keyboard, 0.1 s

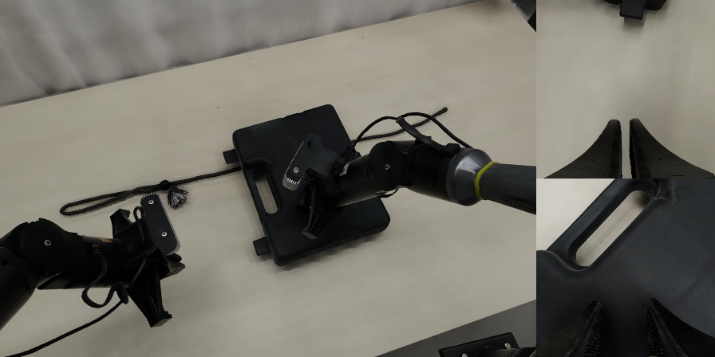R 69 582 268, -41 89 21, 44 -1 90, 30. L -139 543 142, 41 89 21, 48 -2 -88, 6. Camera 656, 0 89 47, 100 0 0

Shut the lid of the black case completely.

R> d4 r1 w1 z2 L> d12 f2 w4 e1 j1 x1
